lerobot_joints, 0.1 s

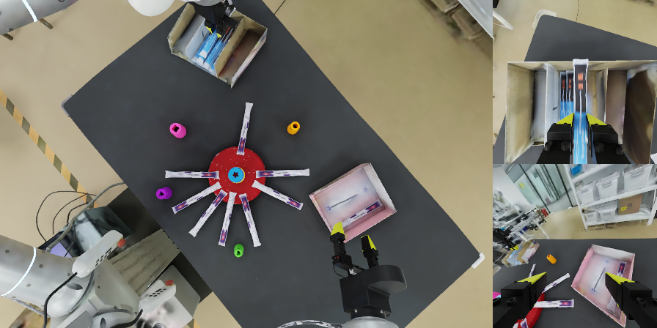R joints 29 -26 -25 122 -14 89 -3, 704 -264 201, 56 53 -64, 37 -85 -37, 85. L joints -9 -60 32 50 19 20 -18, 803 365 89, 1 0 -100, 33 -94 0, 16. Camera 601 -7 845, 3 4 -100, 77 -64 0
{"right_j1.pos": 28.6, "right_j2.pos": -26.0, "right_j3.pos": -24.9, "right_j4.pos": 121.6, "right_j5.pos": -14.4, "right_j6.pos": 88.6, "right_j7.pos": -2.9, "right_grip.pos": 100, "left_j1.pos": -9.3, "left_j2.pos": -59.6, "left_j3.pos": 32.2, "left_j4.pos": 50.0, "left_j5.pos": 18.8, "left_j6.pos": 20.0, "left_j7.pos": -18.1, "left_grip.pos": 19}

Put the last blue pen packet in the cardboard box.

{"right_j1.pos": 28.6, "right_j2.pos": -26.0, "right_j3.pos": -24.9, "right_j4.pos": 121.6, "right_j5.pos": -14.4, "right_j6.pos": 88.6, "right_j7.pos": -2.9, "right_grip.pos": 100, "left_j1.pos": -8.6, "left_j2.pos": -59.8, "left_j3.pos": 32.1, "left_j4.pos": 51.8, "left_j5.pos": 19.0, "left_j6.pos": 22.0, "left_j7.pos": -18.4, "left_grip.pos": 0}
